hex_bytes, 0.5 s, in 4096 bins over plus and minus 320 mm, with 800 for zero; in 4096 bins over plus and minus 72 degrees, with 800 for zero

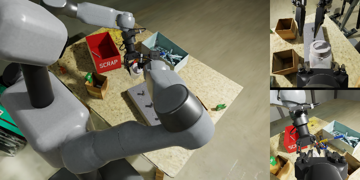R 46 732 756, -14 58 80, 99 10 10, 35. L 7 842 784, 22 86 -47, -93 3 -37, 69. Camera 1045, 0 79 61, 100 0 0

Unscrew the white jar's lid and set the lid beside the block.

79979D80176A8049079A0800800800800800800ADA
